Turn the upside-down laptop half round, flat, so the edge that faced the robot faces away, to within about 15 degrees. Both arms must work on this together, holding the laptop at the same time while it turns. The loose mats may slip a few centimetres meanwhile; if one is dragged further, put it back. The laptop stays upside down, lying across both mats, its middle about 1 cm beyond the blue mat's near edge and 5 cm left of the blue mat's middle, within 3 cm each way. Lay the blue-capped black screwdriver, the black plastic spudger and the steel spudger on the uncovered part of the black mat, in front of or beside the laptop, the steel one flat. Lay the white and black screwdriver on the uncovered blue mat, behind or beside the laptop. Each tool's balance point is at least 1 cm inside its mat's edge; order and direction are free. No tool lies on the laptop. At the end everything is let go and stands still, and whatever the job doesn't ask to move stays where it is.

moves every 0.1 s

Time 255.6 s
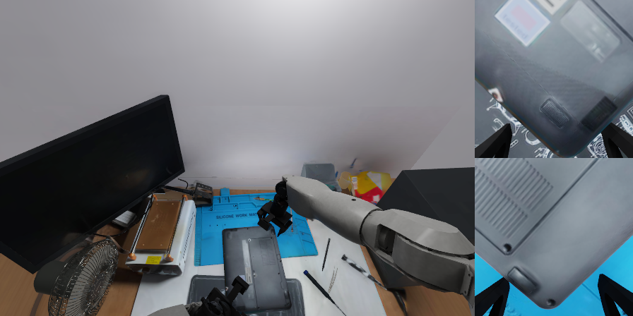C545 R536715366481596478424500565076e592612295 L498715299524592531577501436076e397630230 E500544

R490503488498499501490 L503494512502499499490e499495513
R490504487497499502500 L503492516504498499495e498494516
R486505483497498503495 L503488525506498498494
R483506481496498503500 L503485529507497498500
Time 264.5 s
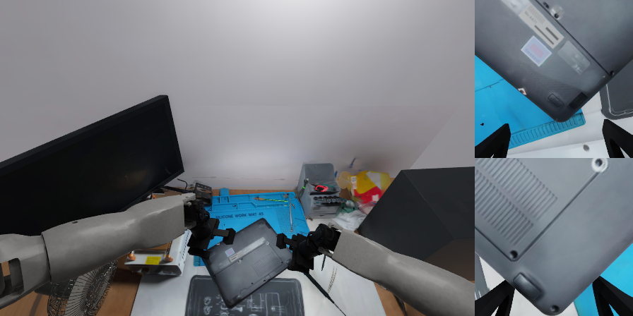C545 R551715338466593508524500597069e633621256 L481695340519598496476501403081e394601276 E500544

R471490494499497506500 L502490502
R474491494499497506500 L501492502
R481493496499498504504 L500494501
R487495496500499503500 L500496501
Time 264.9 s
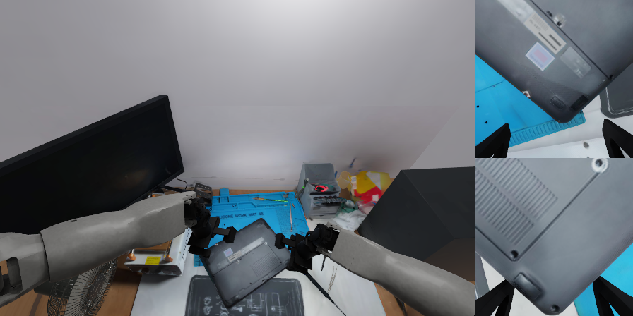C545 R550715337465593508523500597071e633621256 L481693340519598496476501403081e394601276 E500544

R494496498500500501510 L500496501
R501498500500500500508 L500496501
R504491501500500500507 L500496501
R507483501500501499500 L500497502
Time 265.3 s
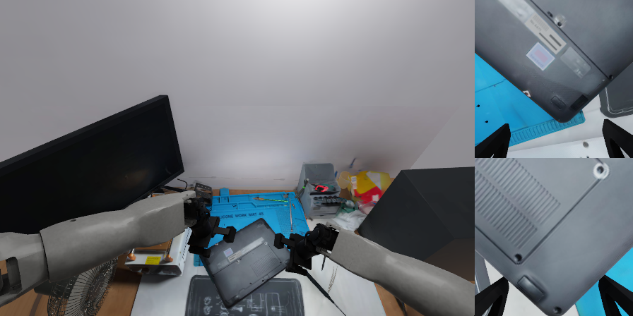C545 R549713337465593508523500597080e633621256 L481693340520598496476501403081e394601276 E500544

R505478501 L500498501
R503480501
R503483502
R503486501
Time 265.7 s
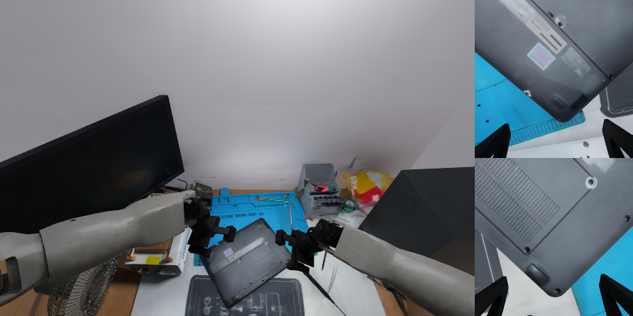C545 R549707337465593508523500597081e636618256 L481693340520598496476501403081e394601276 E500544

R503489500
R503491501
R502491501
R502491501
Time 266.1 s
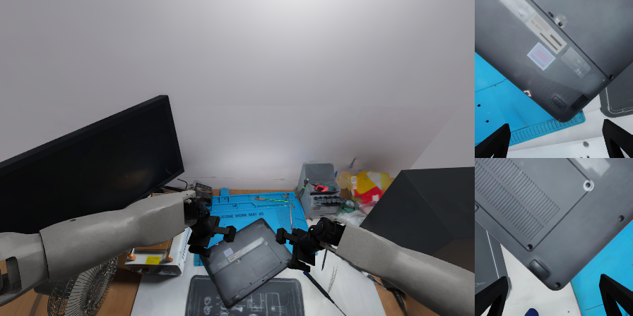C545 R549704337465594508523500597081e637617256 L481693340520598496476501403081e394601276 E500544

R502490501
R502491501
R503494501
R503497501
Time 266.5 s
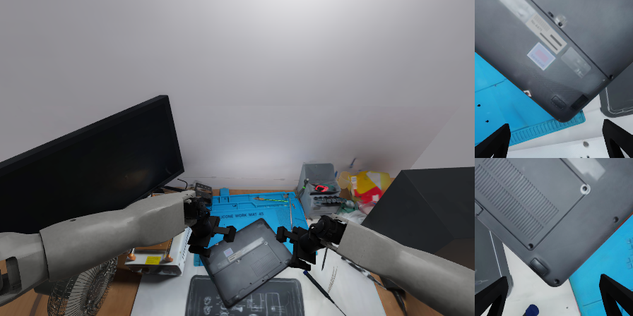C545 R549702337465593508523500597081e638617256 L481693340520598496476501403081e394601276 E500544

R502498500
R502498500
R502498500
R502498500
R501498500
hold
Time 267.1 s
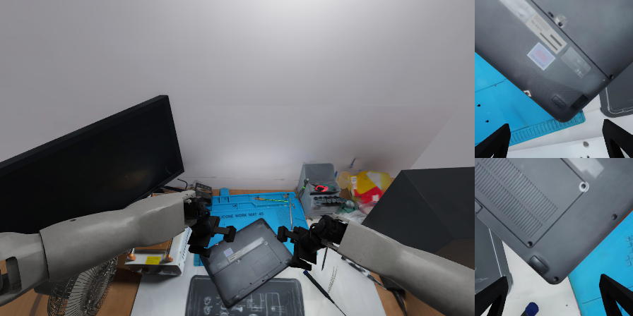C545 R550702337466594508524500597081e638616256 L481693340520598496476501403081e394601276 E500544

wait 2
R502499500501498499500 L502497498
R504499501501496498500 L504496496
R508498503502492496496 L509493492
R511499504503490495500 L513492490
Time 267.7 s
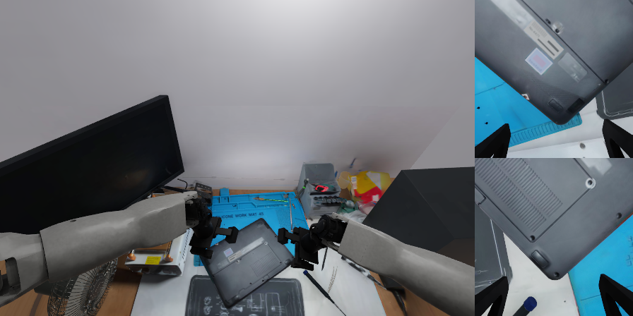C545 R551702336468595507516499599079e639614258 L483691339520598496477501403081e393600276 E500544

R515498507505487493492 L513490486500500499500
R518498507505485492494 L513489482
R518497508505484491492 L506489479499499498500
R518497509506484491495 L499492478499498497500
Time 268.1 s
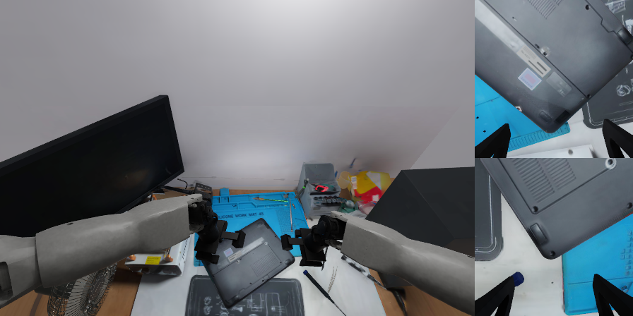C545 R558703337478597506494492599068e641610261 L488686332522597496477501403081e391600274 E500544

R518497508505484492492 L490496475499496496500
R518498507505484492495 L485497473499496496500
R519498507505484491492 L482498471499496496500
R518498507505484491495 L482497472499497496500
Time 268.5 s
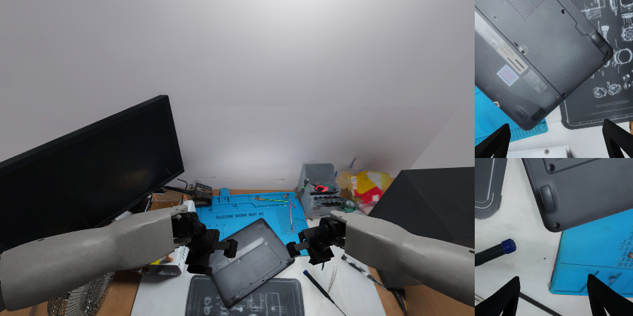C545 R565703339488599509469488594058e642605264 L484684323528596497483502402081e384598266 E500544

R517497507505484491492 L483497473499497495500
R518497507505484491495 L484497473499497495500
R518498506505484492492 L484497472499497495500
R518499505504484492494 L484496471499497496500
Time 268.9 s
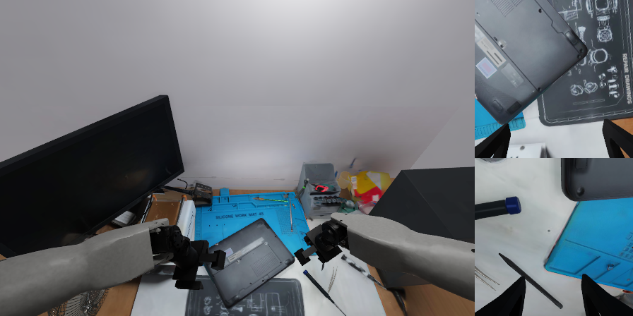C545 R572704340499599514447488584048e644601266 L478683313536593497487502401081e376595255 E500544

R518499505504484491492 L483496472499496496500
R517498505505484491495 L484496473499496495500e483489469
R516497506505484491492e504498496 L483496473499497495500
R516498505504484492495e504500493 L484498470498497496500
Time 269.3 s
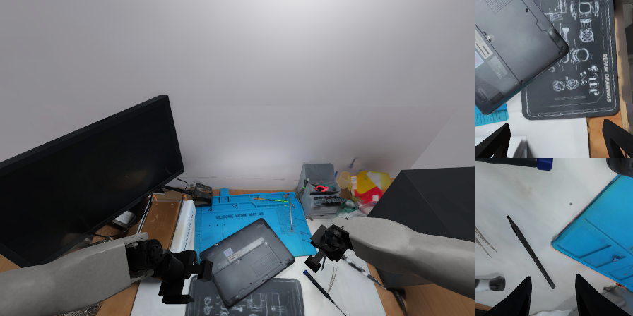C545 R579703343508597521428491569037e646599266 L473680305542591499492503400081e369591245 E500544

R510501500502491496500 L489500478498498498500
R509504496501492495495 L491499483499498498500
R510503498502490494495 L492498484500498497500
R509500500502490495500 L493497482499499497500
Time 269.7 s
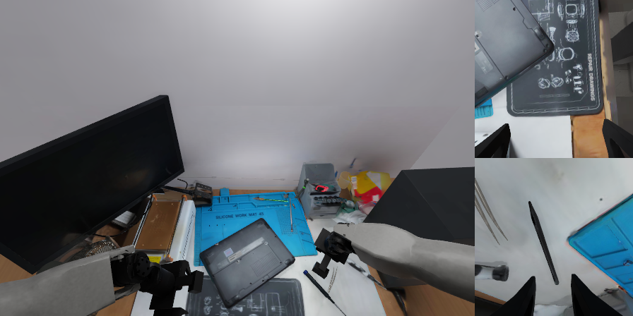C545 R583706341512596524420495560031e646599265 L470680299546589500495502400081e366587239 E500544

R506497503502494498500e502503493 L492499487
R505496505502495498495e501505492 L494499491500499499500
R505501499501495497495 L496499491500499498500
R505507492499494497500 L496499489499499498500
